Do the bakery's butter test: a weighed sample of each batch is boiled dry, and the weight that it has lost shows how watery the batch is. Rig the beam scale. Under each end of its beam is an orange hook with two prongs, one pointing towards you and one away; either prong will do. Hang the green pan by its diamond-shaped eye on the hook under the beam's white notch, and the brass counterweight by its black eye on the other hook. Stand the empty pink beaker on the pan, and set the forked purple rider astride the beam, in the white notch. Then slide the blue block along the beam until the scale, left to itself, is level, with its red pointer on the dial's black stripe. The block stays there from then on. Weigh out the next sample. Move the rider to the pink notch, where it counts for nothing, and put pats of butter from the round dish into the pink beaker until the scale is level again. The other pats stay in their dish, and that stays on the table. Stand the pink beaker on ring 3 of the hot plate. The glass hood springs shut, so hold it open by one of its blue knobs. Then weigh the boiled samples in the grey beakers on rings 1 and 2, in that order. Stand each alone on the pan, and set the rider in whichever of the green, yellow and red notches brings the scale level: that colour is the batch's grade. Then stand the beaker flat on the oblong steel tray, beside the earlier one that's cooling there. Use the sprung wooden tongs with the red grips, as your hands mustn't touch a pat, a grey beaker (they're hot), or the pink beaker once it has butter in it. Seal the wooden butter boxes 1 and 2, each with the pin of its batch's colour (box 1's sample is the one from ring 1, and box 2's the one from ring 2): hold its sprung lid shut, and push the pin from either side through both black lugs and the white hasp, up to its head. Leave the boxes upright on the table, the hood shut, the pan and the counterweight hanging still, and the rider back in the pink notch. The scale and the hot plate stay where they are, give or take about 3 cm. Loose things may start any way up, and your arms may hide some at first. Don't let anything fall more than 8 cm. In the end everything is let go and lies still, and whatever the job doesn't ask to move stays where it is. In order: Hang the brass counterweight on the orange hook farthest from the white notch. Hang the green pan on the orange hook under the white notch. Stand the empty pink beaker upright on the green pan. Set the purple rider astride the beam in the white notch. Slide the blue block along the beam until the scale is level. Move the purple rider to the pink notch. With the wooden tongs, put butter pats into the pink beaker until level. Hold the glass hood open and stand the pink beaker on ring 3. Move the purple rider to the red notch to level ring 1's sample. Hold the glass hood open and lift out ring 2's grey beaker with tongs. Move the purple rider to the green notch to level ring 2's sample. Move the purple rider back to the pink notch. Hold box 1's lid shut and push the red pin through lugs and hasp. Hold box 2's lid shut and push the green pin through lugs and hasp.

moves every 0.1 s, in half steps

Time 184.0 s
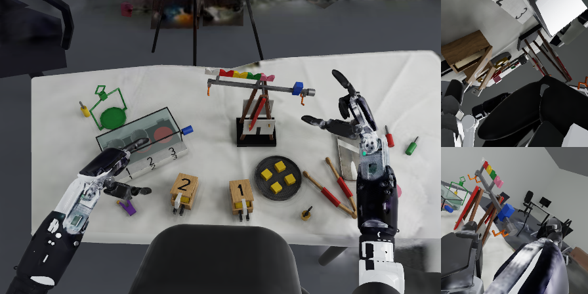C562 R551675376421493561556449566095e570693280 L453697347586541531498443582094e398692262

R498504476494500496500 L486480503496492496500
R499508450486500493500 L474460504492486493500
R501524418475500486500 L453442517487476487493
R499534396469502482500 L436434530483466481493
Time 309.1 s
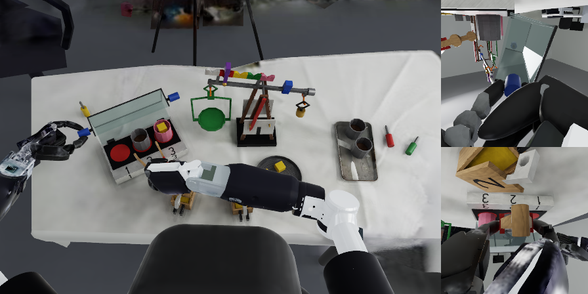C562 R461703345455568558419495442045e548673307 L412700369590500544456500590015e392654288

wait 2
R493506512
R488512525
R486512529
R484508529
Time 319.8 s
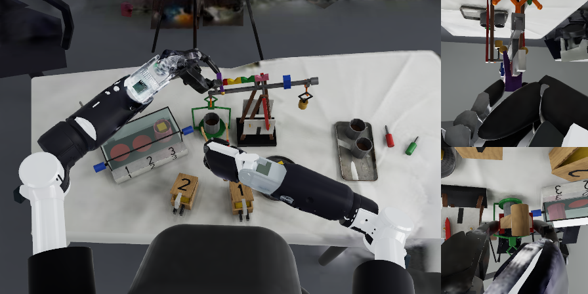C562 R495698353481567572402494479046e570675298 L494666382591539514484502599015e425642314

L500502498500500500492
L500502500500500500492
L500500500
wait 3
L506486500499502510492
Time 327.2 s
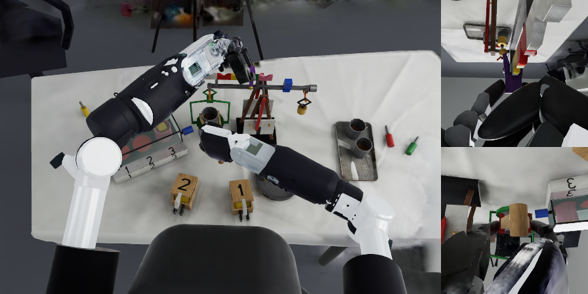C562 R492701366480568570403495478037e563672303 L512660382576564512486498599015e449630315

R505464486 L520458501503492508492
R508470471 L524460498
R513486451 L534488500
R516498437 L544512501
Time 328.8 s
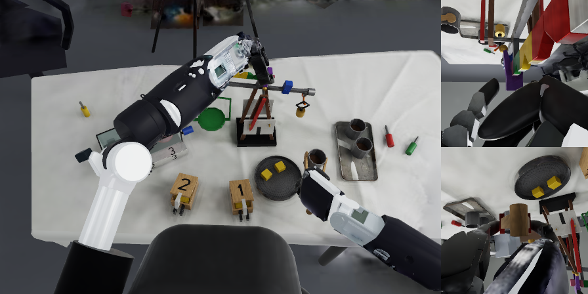C562 R549698333510569571405487527037e602664260 L521662382574566515484496599036e458630314

R623512508499522488490
R617510517499520488490
R593508518499516490490
R569504518501510492490
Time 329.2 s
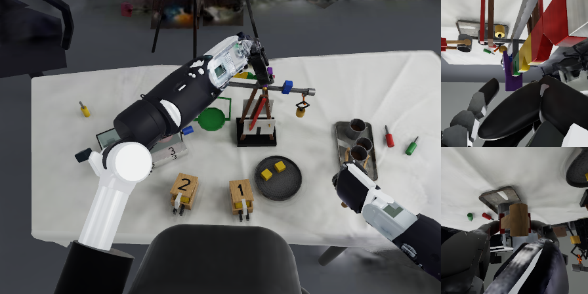C562 R568700336523568569408493537037e605656254 L521662382573566515484496599036e458630314

R535502510500504494490
R512502501 Le504490496
Le504490496
hold
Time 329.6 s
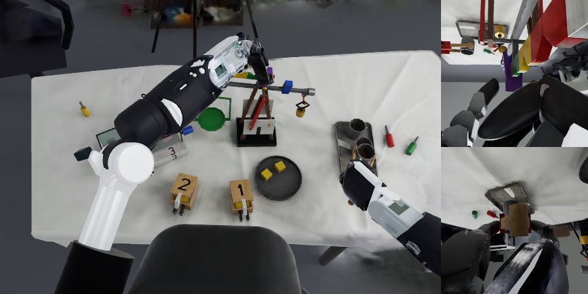C562 R572700337525568569408495539037e605655253 L521662382573566515484496599036e459629314

hold
hold
hold
hold
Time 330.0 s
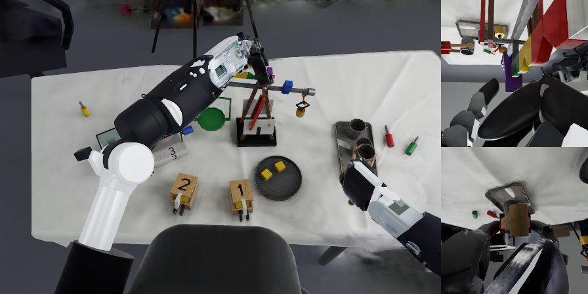C562 R572700337525568569408495539037e605655253 L521662382573566515483497599036e459629314

hold
hold
R500516500 L484490499
R500530498 L468482500
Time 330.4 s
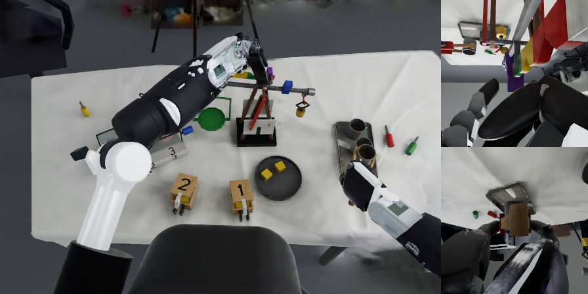C562 R573702337526567569408496539037e605656253 L519661382573567514484497599036e457628314

R498538498 L458472503
R498540498 L458472499
R496538498 L460470497
R496536498 L464468496
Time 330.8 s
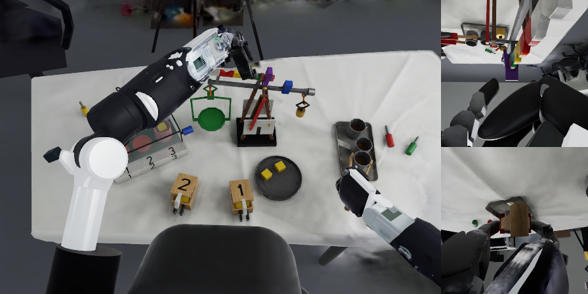C562 R573709337526567569408496539037e604660254 L511656381573566514484497599036e450623313

R498528500 L478480499
R498520500 L492492501
R498510500
R498504498
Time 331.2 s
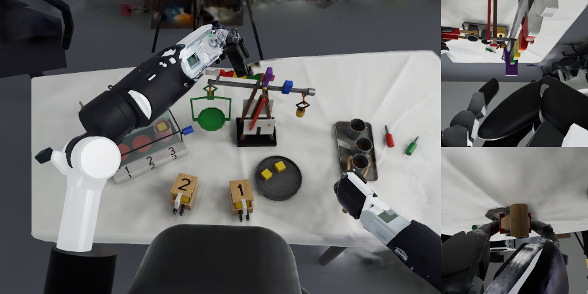C562 R573713337526568569408495539037e604662254 L510654381573566514484496599036e449622312

R498500500
hold
hold
R498500500500500502507
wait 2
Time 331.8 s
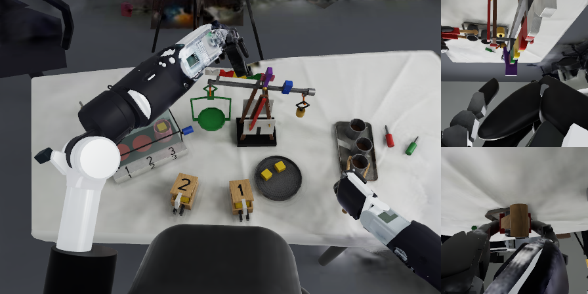C562 R573713337526568569408495539037e604662254 L509654381573566515484496599036e449622312

hold
hold
R502500498500500500518
R504500498500500500518
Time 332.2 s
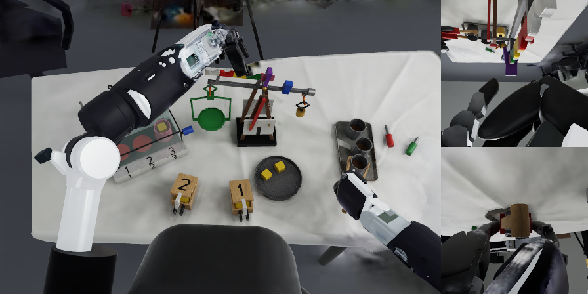C562 R573713337525568569408495539038e604662254 L509654381573566515484496599036e449622312

R502500500500500500508 Le508490495
Le508490495
hold
hold
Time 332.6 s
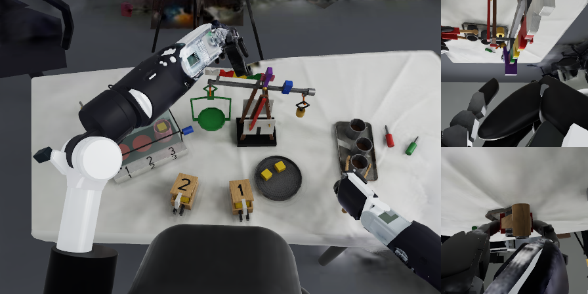C562 R573713337525568569408495539043e604662254 L509654381573567515484496599037e449620311

hold
hold
hold
hold
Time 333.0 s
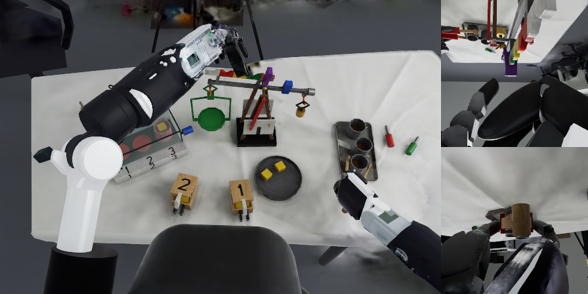C562 R573713337525568569408495539043e604662254 L509654381573566515483497599037e449620311

hold
R498480500500500500505
R496462500500500500505
R496444502504496500500
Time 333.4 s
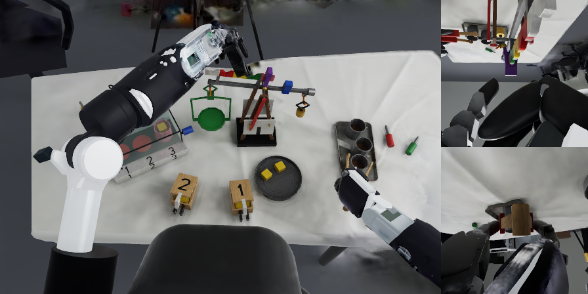C562 R572709337525568568408494539045e604660254 L509654381573566515484496599037e449620311

R496436500506490500500
R486446495518468501500
R475462490530448502500
R475512484526440498500
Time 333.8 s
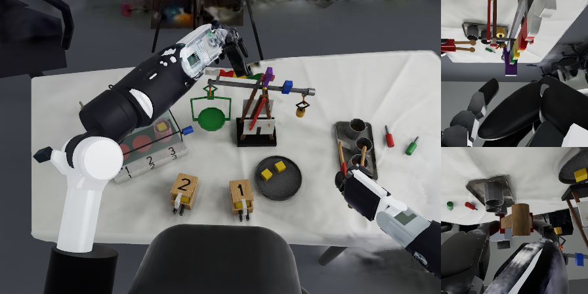C562 R568698336501555583401489509045e606652250 L509654381573566515484496599037e449620311

R477552485522436493500
R479584487514442493500
R479598491507448492500
R486580497504468496500
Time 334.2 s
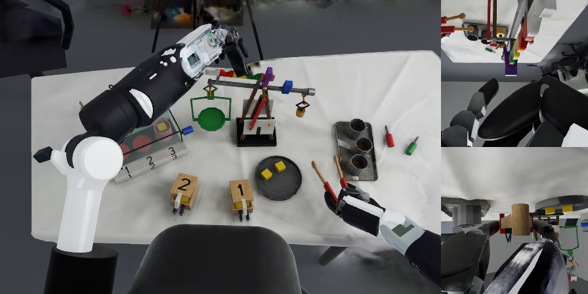C562 R564715334470548582405495468045e605658251 L509654381573566515484496599037e449620311

R492556503502488500500
R496536502
R496524500
R498512500
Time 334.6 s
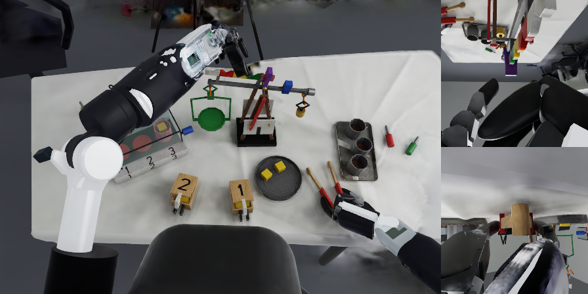C562 R563722334467548581406496465045e603664253 L509654381573566515484496599037e449620311

R496506500
R498502500500500500525
R498500500500500500525
R498500500500500500512
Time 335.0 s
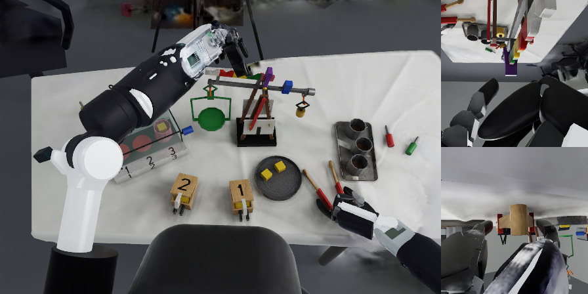C562 R563722334467548581406496465066e603664253 L509654381573566515484496599037e449620311

R500500500500500500505
hold
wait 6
R501484484
R504468468
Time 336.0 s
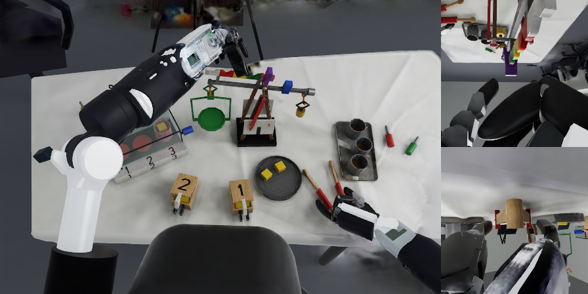C562 R563720332467548581407495465066e604662252 L509654381573566515484496599037e449620311

R518468473501514512500
R527472488500528524500
R532480502498542538500
R537482514499552548500
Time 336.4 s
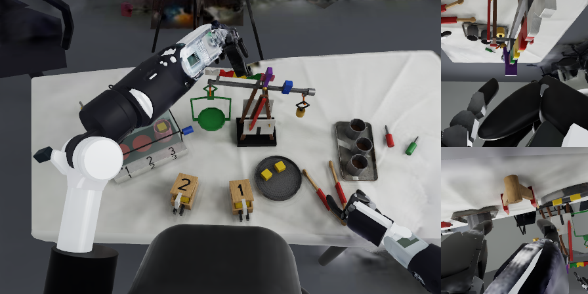C562 R568714332478541588404474488066e604659246 L509654381573566515484496599037e449620311

R537484516499554554500
R537480514502554556500
R535476512500554556496
R535474512500554556500
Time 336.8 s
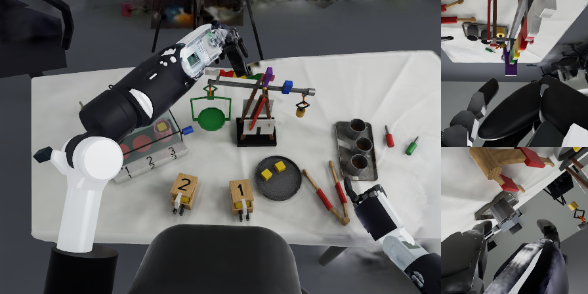C562 R576708335499536593426437523067e602665241 L509654381573566515484496599037e449620311

R535472512502552558495
R533472512500550558500
R533472512500550558493
R533472514500550560494
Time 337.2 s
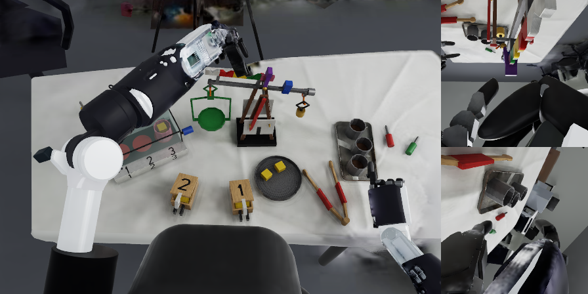C562 R584702339518540590473414544062e599671238 L509654381573566515484496599037e449620311

R533476514498548562492
R533476516500546562494
R531478522500544562493e461564513
R532482524500544564495e455568523
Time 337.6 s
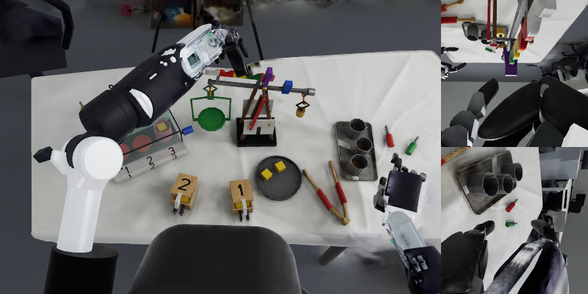C562 R591698342527553580530416546051e593681240 L509654381573566515484496599037e449620311

R530490528500542568500
R532496532500540566500
R534504538498538566500
R535514542498536568500e450546569
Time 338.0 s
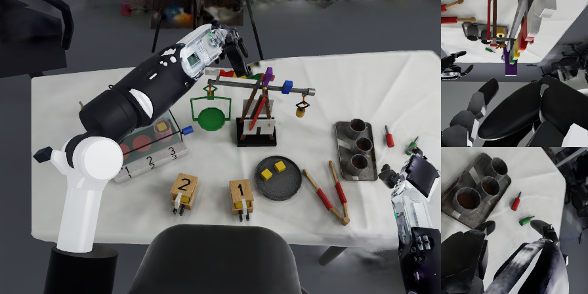C562 R599699349519567572577445531050e587690250 L509654381573566515484496599037e449620311

R533526550498534570500e443544580
R528538554501532574500
R530550562501528572500
R532562566499526572500
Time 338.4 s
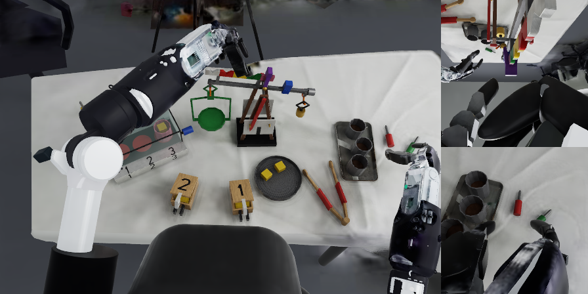C562 R606709360498573569599493510049e577695266 L509654381573566515484496599037e449620311

R522558559500520558500
R515548551501514544500e475478578
R508526528501506522500
R497504512502502506500
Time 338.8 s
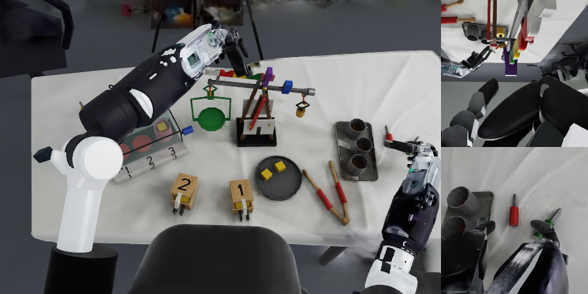C562 R609717367485570569598519502049e573691279 L509654381573566515484496599037e449620311

hold
hold
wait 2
R499514508492498501495
R495530518486498501495
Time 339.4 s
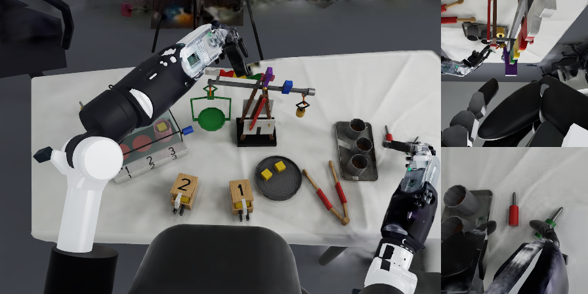C562 R609719369485573567598519501046e573690281 L509654381573566515484496599037e449620311

R496524524490498501493
R494516524496498500495
R497510514500500500479
R500508506500500500481
